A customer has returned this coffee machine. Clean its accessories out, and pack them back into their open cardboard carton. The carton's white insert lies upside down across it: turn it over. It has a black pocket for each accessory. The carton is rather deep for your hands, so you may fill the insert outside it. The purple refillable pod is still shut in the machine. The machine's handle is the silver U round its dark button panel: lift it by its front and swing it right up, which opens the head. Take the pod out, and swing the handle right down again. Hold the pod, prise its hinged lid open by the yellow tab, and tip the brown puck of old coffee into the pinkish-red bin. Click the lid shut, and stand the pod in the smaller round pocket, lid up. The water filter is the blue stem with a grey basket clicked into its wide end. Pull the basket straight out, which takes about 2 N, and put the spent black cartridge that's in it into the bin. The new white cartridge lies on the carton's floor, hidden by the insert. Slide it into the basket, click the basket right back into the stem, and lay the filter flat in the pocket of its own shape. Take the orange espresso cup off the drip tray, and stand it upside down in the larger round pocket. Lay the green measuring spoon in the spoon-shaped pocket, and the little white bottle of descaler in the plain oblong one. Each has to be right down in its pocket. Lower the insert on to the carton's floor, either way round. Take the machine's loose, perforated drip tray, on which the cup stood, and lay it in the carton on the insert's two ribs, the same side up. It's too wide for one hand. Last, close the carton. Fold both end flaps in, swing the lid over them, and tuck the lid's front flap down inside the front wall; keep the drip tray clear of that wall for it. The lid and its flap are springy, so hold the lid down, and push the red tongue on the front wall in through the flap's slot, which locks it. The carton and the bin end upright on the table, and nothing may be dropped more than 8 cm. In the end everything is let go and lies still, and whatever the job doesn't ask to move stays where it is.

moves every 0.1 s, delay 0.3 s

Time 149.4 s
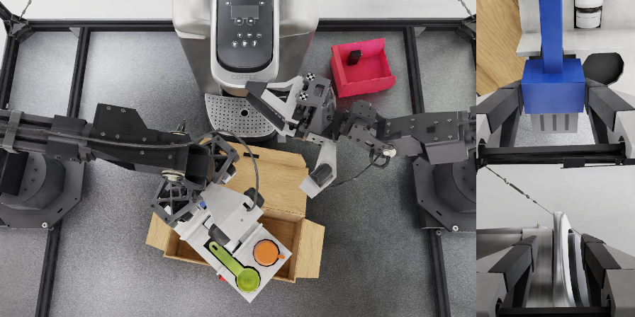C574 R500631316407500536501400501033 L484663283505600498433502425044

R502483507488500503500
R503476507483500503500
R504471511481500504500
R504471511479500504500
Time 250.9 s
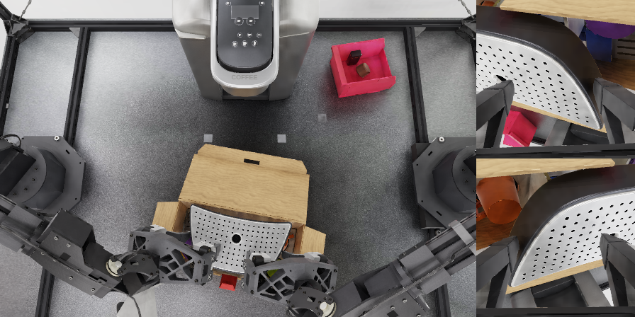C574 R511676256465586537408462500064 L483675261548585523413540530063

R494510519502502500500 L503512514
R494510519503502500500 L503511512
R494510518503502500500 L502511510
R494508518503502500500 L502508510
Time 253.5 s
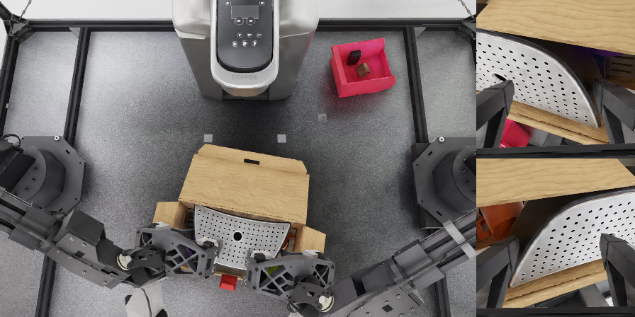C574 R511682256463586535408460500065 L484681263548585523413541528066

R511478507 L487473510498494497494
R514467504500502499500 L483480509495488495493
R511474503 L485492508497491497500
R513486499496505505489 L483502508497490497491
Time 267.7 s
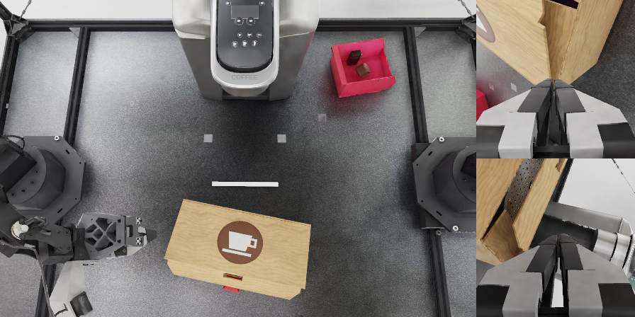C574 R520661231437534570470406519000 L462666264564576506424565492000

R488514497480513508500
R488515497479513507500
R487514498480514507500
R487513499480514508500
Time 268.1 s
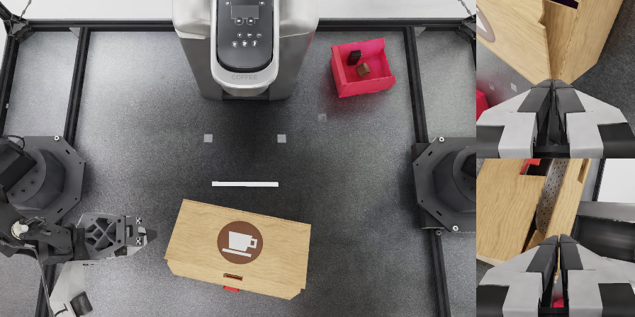C574 R517667229442544568483411542000 L462666264564576506424565492000

R486511502481515508500
R484509504481515508500
R483507505481515508500
R482504506482516508500
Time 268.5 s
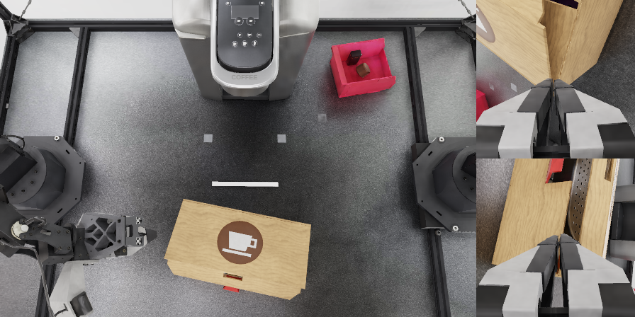C574 R515672227448554566498421562000 L462666264564576506424565492000

R482502507483516507500
R483500507484514507500
R486498506487511506500
R488497506489510505500
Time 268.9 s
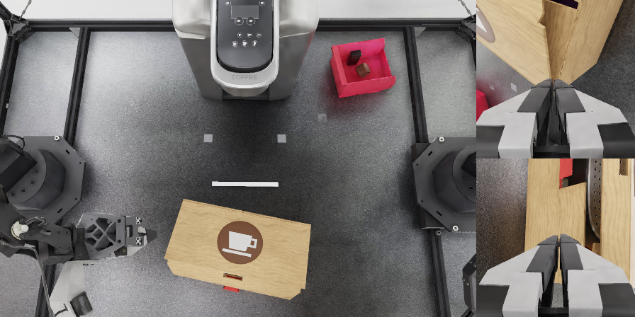C574 R510675229454562564516435574000 L462666264564576506424565492000

R488496505489510505500
R487496505489510506500
R488497505491507505500
R490497505493506504500
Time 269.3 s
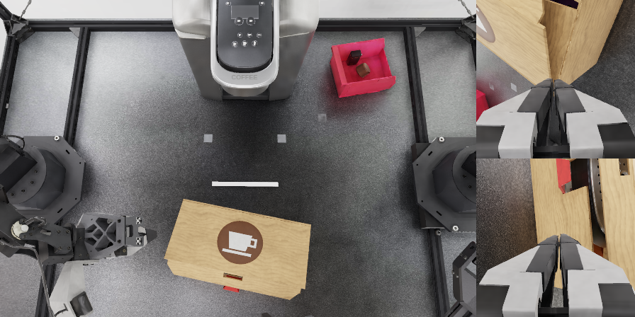C574 R508676230458567561528445579000 L462666264564576506424565492000

R491496505492507504500
R492495504494505503500
R492494503495504502500
R493494502496502502500
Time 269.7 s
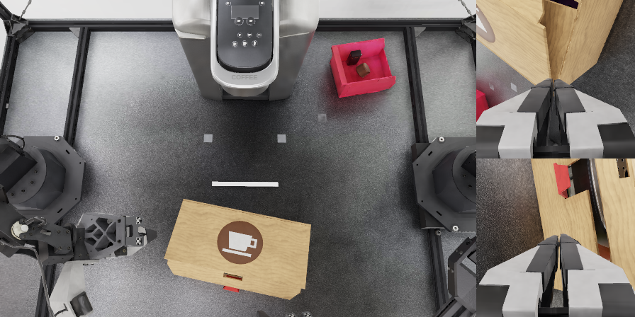C574 R506676231459569560535452580000 L462666264564576506424565492000

R493494502497502502500
R494495502497502502500
R494495503497502502500
R495495503498502501500
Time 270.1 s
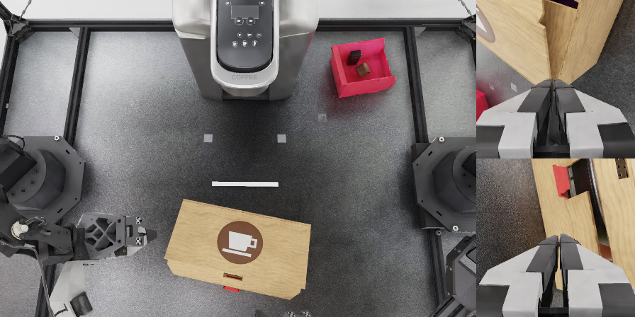C574 R505676231460570559537453580000 L462666264564576506424565492000

R497495501
R499496500
hold
hold
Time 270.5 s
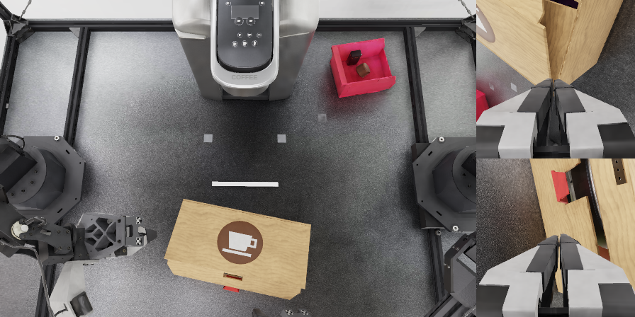C574 R504675232460570559539455580000 L462666264564576506424565492000

hold
L510500498
L520501497
L532501495500501500500
L538501494
L530501496
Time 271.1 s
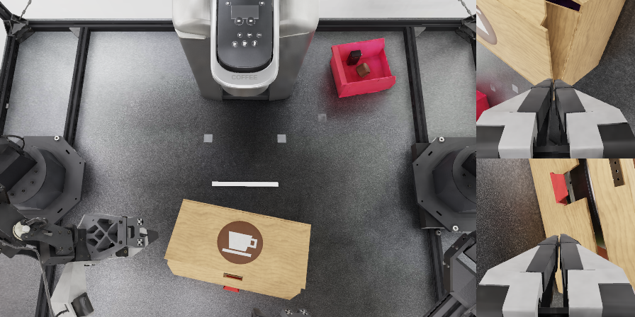C574 R504675232460571559539455580000 L465666263564576505424565492000

R496503505 L523504494499501500500
R491506511500502500500 L519508492
R492507516 L512513491
R494508520 L505515492
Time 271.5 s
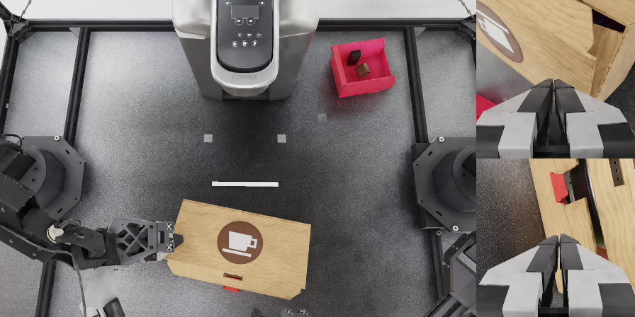C574 R504675232460571559539455580000 L475666261565576505424565494000

R498507521 L502509494
R501503519 L500505496
R502500519 L498503498
R502499518 L498503498
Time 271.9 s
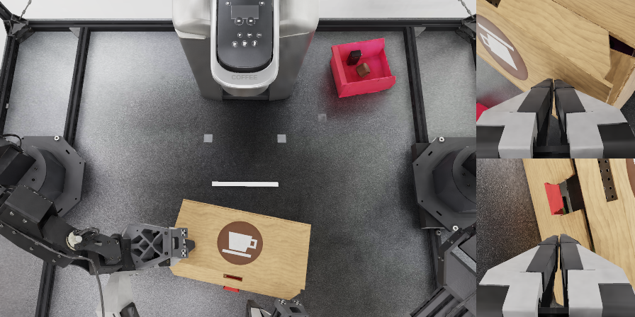C574 R502678237462571559540455580000 L479670259565576504424565494000

R501499514 L498503498
R501498515 L498503498
R500499515 L498503499
R501499514 L498502499
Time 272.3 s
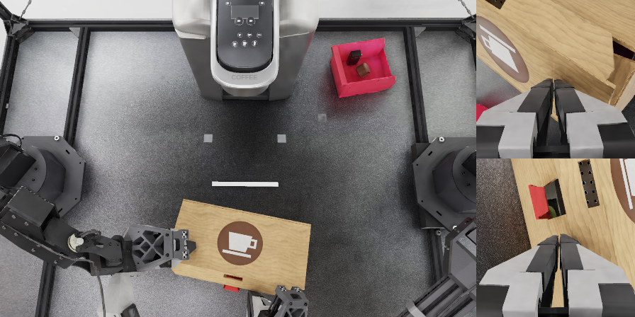C574 R503678241461571558539456580000 L479670259565576504424565494000

R501500510 L498502499
R501500508 L499502500
R501500506 L499502501
R501500505 L499503501
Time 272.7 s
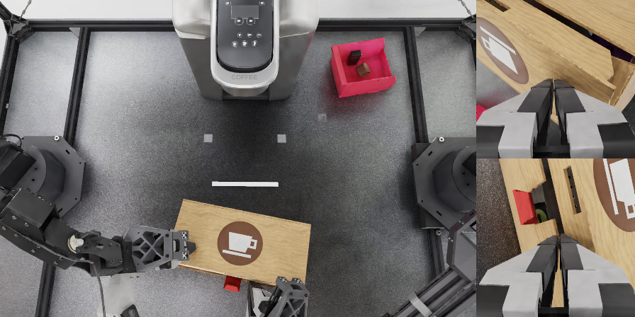C574 R503678244461571559540456580000 L479671259565576504424565494000

R500500505 L499505500
R500500504 L499505500
R500500501 L499506499
L500504500
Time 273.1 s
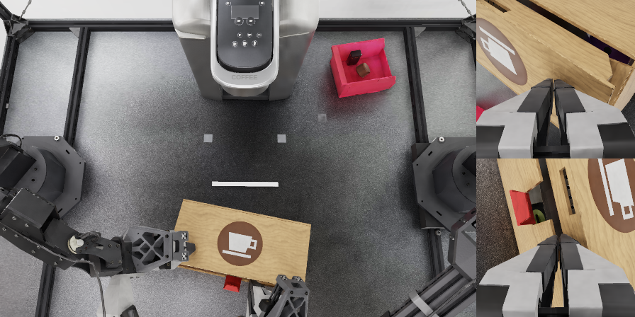C574 R503678244461571559540456580000 L479671258565576504424565493000

L500503500
hold
hold
R497501493
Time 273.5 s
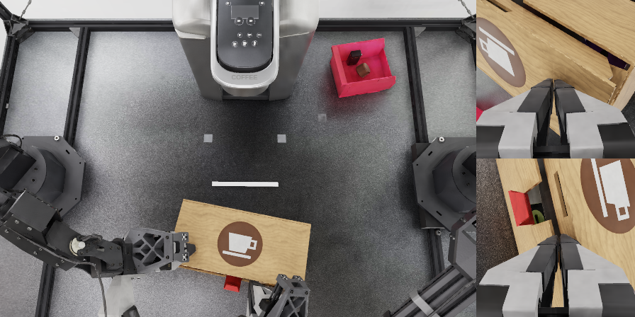C574 R503678244461571559540456580000 L479672258565576504424565493000

R494501486
R489505478
R487510472
R486516476
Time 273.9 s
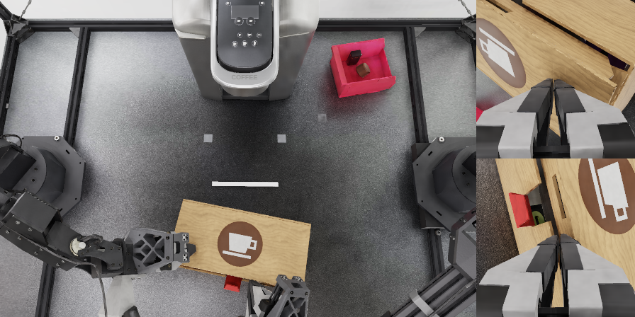C574 R502676243461571559542456580000 L479673258565576504424565494000

R487519482
R490517487
R491515492 L499502500
R492515494 L499504499
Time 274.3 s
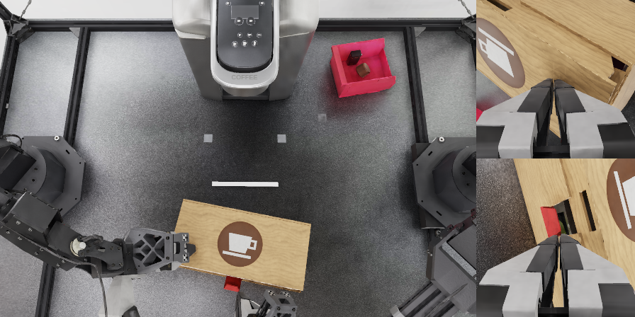C574 R496679238461570560542456579000 L478673258565576504424565494000

R491514497 L500504499
R494511498 L500503499
R496508497 L500504498
R498506496 L500506498
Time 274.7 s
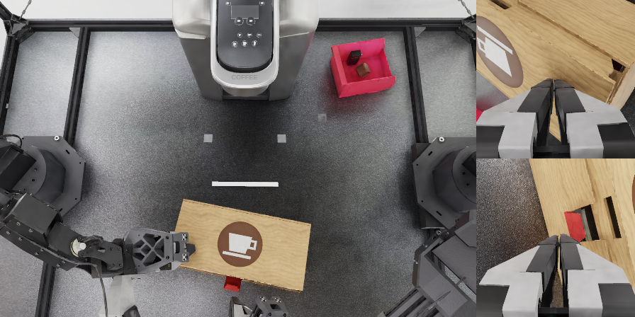C574 R494682236461570560542456579000 L478674258564576504424565493000

R499506495 L500506499
R499505496 L500506498
R499505496 L500507498501500500500
R500504497 L500504498
